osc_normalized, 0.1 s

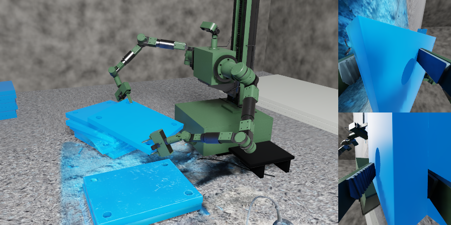R 508 -353 260, -18 74 -65, 39 -56 -73, 66. L 514 177 149, 58 -66 -48, 35 -33 88, 79. Camera 938 1742 965, -32 -88 -34, -94 34 0

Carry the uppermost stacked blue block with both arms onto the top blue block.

[-0.012, 0.000, -0.001, 0.002, -0.007, -0.016, -0.28, 0.016, 0.000, 0.001, -0.003, -0.002, -0.013, -0.56]
